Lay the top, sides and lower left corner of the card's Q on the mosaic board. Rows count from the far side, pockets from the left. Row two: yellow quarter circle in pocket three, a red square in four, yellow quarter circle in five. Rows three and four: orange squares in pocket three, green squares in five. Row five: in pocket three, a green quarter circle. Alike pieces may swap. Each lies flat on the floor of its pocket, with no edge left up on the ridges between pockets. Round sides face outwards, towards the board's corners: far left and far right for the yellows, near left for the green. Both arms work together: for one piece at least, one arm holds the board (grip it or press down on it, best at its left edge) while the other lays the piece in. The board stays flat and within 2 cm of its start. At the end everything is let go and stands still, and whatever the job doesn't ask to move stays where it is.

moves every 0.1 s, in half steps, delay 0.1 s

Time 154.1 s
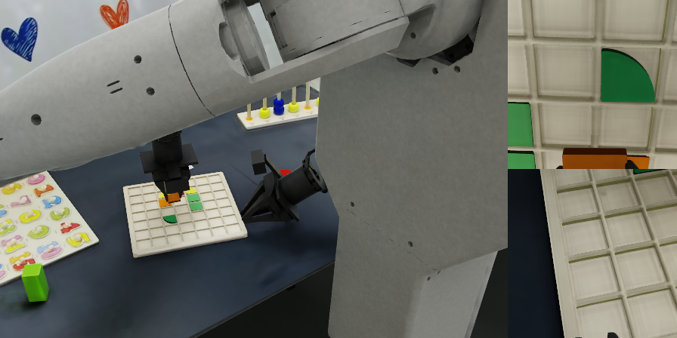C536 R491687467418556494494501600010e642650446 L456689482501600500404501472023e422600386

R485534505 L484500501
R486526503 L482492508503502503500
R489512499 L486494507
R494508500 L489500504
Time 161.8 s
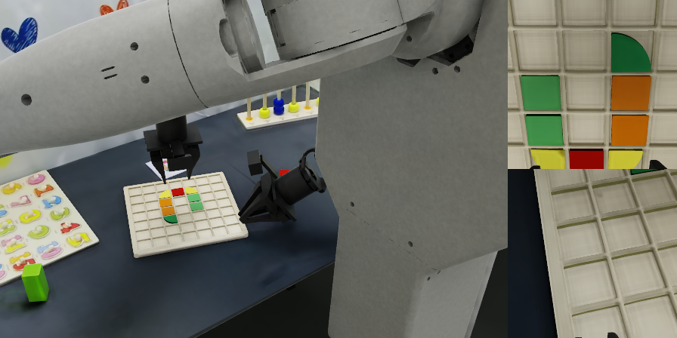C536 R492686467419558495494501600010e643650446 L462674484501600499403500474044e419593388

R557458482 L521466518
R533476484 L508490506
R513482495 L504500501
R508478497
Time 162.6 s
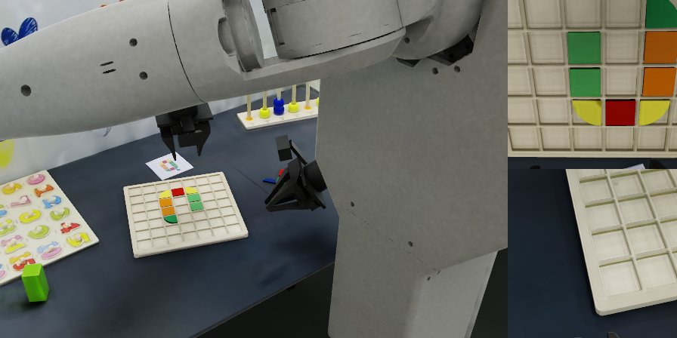C536 R504678464419558494493501600010e654644445 L465667489501600501403501475044e418591393

R498486501
R498486501
R497486499
R497486499
R498490501
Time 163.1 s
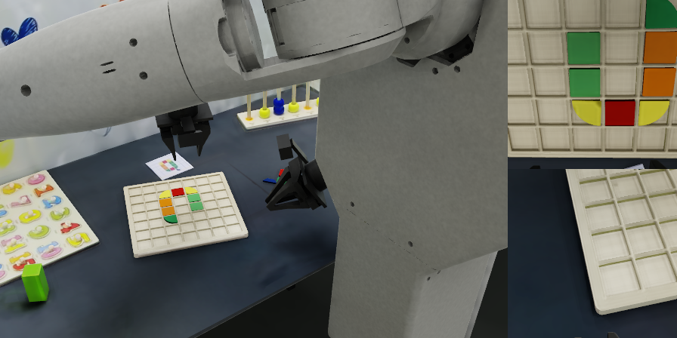C536 R504678464419558494493501600010e655644445 L465667489500600501403501475044e418591393

R498496501
hold
hold
hold
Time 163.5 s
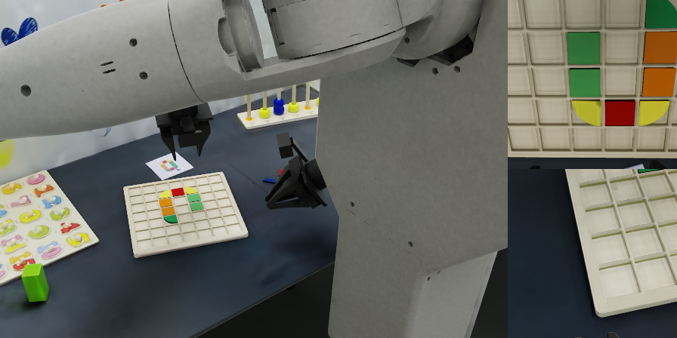C536 R504677464418558494493501600010e655644445 L465667489500600501403501475044e418591393

hold
hold
hold
hold
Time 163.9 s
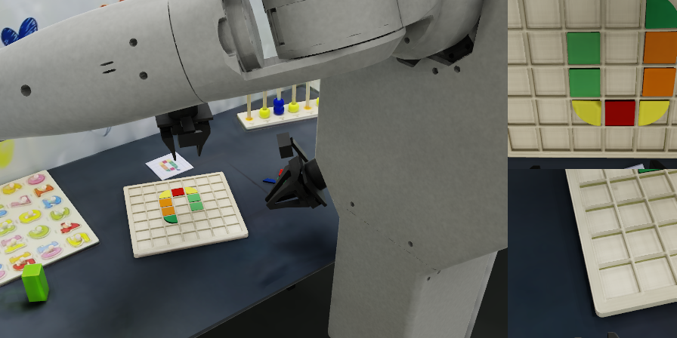C536 R504677464418558494493501600010e655644445 L465667489500600501403501475044e418591393

hold
hold
hold
hold
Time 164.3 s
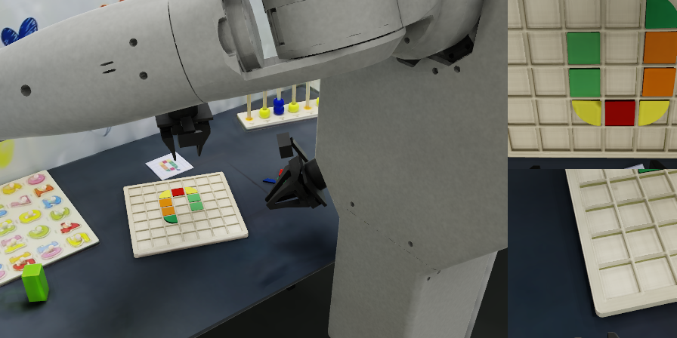C536 R504677464418558494493501600010e655644445 L465667489500600501403501475044e418591393

done
